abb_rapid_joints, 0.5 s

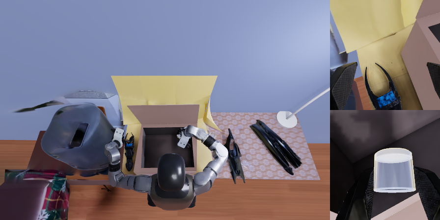R joints -76 -53 57 1 -14 -20 71, 313 -57 134, 23 29 -93, 29 89 35, 42. L joints -16 56 34 -19 -18 75 -59, 299 282 170, 74 -32 -59, -36 -93 5, 82. Camera -86 12 1219, 47 3 -88, 2 -100 -2
T_ROB_R: MoveAbsJ [-76.3,-52.7,56.6,0.6,-14.2,-19.7,71.0], vmax, fine, tool0;
T_ROB_R: g_MoveTo 41.6;
T_ROB_L: MoveAbsJ [-15.8,56.4,33.9,-19.3,-17.7,74.9,-58.6], vmax, fine, tool0;
T_ROB_L: g_MoveTo 82.2;

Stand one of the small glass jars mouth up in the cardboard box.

T_ROB_R: MoveAbsJ [-78.7,-33.1,72.7,-7.5,-41.9,10.4,82.1], vmax, fine, tool0;
T_ROB_R: g_MoveTo 35.2;
